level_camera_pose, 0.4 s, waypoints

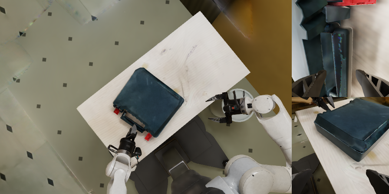R 312 1129 0, -78 62 -11, -14 0 99, 82. L -75 1215 -95, 20 68 70, -42 71 -56, 44. Camera 1272, 0 100 6, 100 0 0
R578782250422562489486500599082 L481804226520568570458571444044

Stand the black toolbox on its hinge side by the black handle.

R578782250422561489486500599082 L483809232521568570458571444044
